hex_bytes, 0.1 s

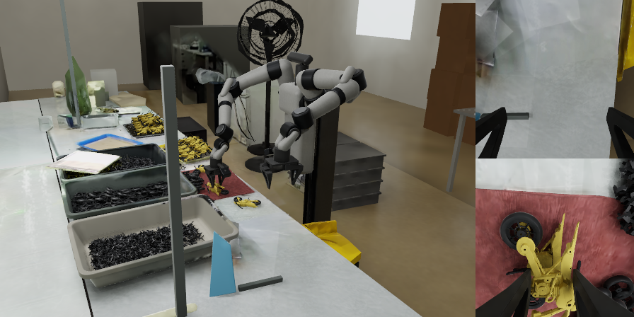R -99 782 1789, 0 100 0, -87 0 -50, 37. L 151 586 1346, 0 100 2, 94 -1 33, 89. Camera 829, 0 34 94, 100 0 0

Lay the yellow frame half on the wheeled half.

8027FA819800800800A3680080080080080080001E
